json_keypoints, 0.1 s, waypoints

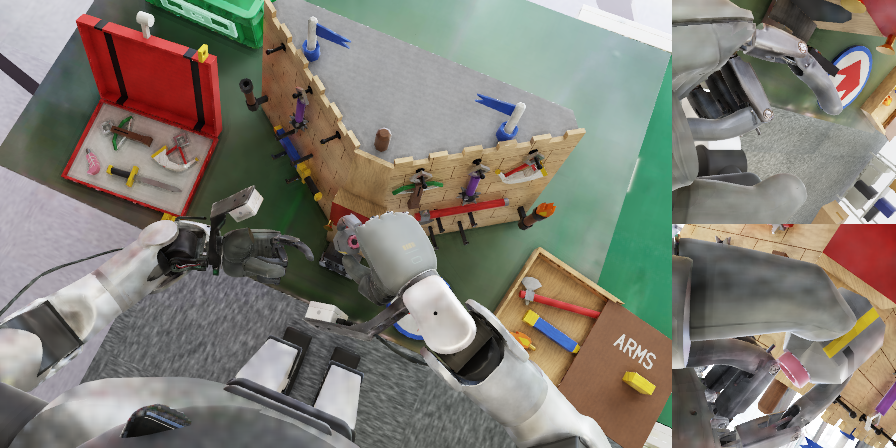R 323 3 257, 18 22 -96, 75 60 28, 35, tips 97 95 121, 81 160 120, 44 105 59, 26 112 67, 5 111 69. L 282 86 151, -42 -83 35, -69 55 47, 48, tips 47 -92 137, 37 -174 131, 12 -108 69, -7 -113 76, -29 -111 74. Camera 183 -33 974, 22 9 -97, 36 -93 0
{"right": {"points": [301.4, -23.2, 372.3, 302.2, -13.1, 249.7, 343.4, 19.5, 264.8], "thumb": [97.0, 94.7, 121.2], "index": [80.7, 160.1, 119.7], "middle": [44.2, 104.8, 59.5], "ring": [25.9, 111.9, 67.1], "little": [4.9, 111.4, 69.4]}, "left": {"points": [332.9, 185.7, 108.5, 258.5, 104.4, 166.9, 305.6, 66.8, 134.8], "thumb": [47.0, -92.4, 137.2], "index": [37.2, -173.6, 131.0], "middle": [11.9, -107.9, 69.2], "ring": [-7.1, -113.0, 75.6], "little": [-28.9, -110.5, 74.2]}}

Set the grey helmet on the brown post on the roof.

{"right": {"points": [325.2, -22.9, 401.4, 341.3, 0.8, 284.5, 356.4, 12.4, 290.6], "thumb": [97.0, 94.1, 121.2], "index": [80.7, 160.0, 119.7]}, "left": {"points": [344.3, 213.6, 118.9, 264.8, 126.0, 160.4, 317.7, 91.3, 125.0], "thumb": [47.0, -92.6, 137.2], "index": [37.3, -172.2, 131.1]}}
